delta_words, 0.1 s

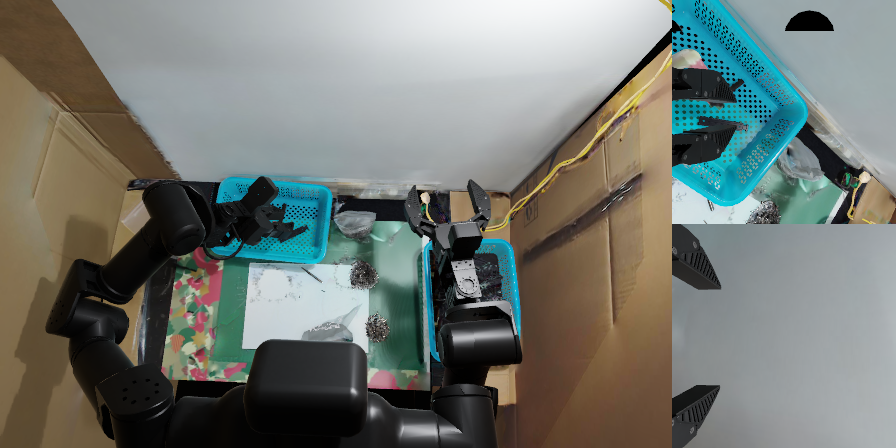R 206 951 396, -10 24 97, 99 -1 10, 108. L -134 1144 371, 38 87 32, 61 2 -79, 29. Camera 1229, -1 95 30, 100 1 0

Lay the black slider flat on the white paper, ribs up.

L right 10 down 1 near 1 tipnear 1 cw 4 tipleft 2 close 1
